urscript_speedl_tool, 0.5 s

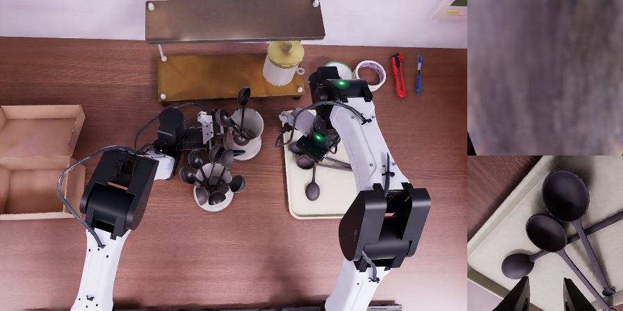R 239 771 243, 7 99 -14, 69 5 73, 26. L 58 814 300, 99 6 9, 9 0 -100, 84. Camera 864, 5 96 29, 100 -5 0

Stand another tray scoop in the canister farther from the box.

speedl(in_tool([-0.025, 0.008, 0.022, -0.16, -0.24, -0.53]), a=5) # right
rq_move(188) # right
speedl(in_tool([0.000, 0.000, 0.000, 0.00, 0.00, 0.00]), a=5) # left
rq_move(65) # left
